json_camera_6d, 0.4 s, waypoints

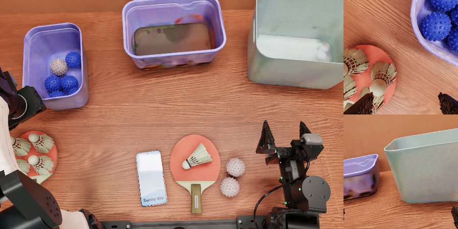R 285 32 746, -3 -93 38, 99 3 16, 93. L -375 -3 781, -10 15 98, 83 -54 17, 57. Camera 893, 0 -35 -94
{"right": {"position": [0.285, 0.032, 0.746], "rotation": [0.157, -0.377, -0.913, 0.987, 0.035, 0.156], "gripper": 0.093}, "left": {"position": [-0.375, -0.003, 0.781], "rotation": [-0.553, -0.830, 0.070, 0.827, -0.536, 0.170], "gripper": 0.057}}

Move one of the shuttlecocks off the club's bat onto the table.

{"right": {"position": [0.285, 0.032, 0.746], "rotation": [0.157, -0.376, -0.913, 0.987, 0.034, 0.155], "gripper": 0.093}, "left": {"position": [-0.384, 0.055, 0.781], "rotation": [-0.563, -0.822, 0.087, 0.818, -0.539, 0.200], "gripper": 0.056}}
